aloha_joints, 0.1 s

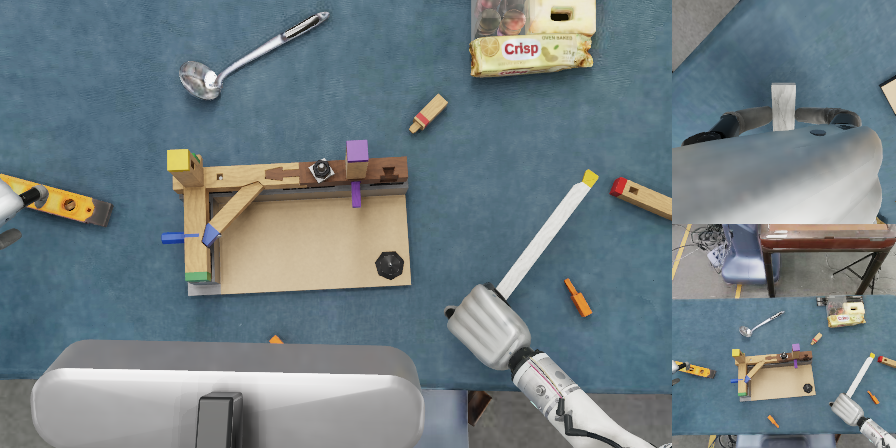R joints 28 -71 -16 -104 -89 60 -56, 244 -258 56, 8 -13 -99, 61 79 -6, 22, tips 4 99 116, -9 120 146, -17 78 93, -35 75 87, -51 83 81. L joints -44 -52 26 -70 104 79 -22, 374 367 213, -1 -28 -96, 74 -64 18, 39, tips -1 87 124, 19 122 151, 18 81 75, 34 84 74, 51 87 68. Camera 226 -42 1136, 15 0 -99, 0 -100 0
[-0.771, -0.899, 0.454, -1.225, 1.817, 1.373, -0.385, 0.38, -0.001, 0.087, 0.124, 0.019, 0.122, 0.151, 0.018, 0.081, 0.075, 0.034, 0.084, 0.074, 0.051, 0.087, 0.068, 0.484, -1.238, -0.274, -1.817, -1.551, 1.047, -0.976, 0.20, 0.004, 0.099, 0.116, -0.009, 0.120, 0.146, -0.017, 0.078, 0.093, -0.035, 0.075, 0.087, -0.051, 0.083, 0.081]

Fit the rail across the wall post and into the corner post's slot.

[-0.771, -0.899, 0.454, -1.225, 1.817, 1.373, -0.385, 0.42, -0.001, 0.087, 0.124, 0.019, 0.121, 0.151, 0.018, 0.080, 0.075, 0.034, 0.084, 0.073, 0.051, 0.087, 0.068, 0.562, -1.173, -0.282, -1.837, -1.548, 0.992, -1.062, 0.00, 0.004, 0.099, 0.116, -0.009, 0.120, 0.146, -0.017, 0.078, 0.093, -0.035, 0.075, 0.087, -0.051, 0.083, 0.081]
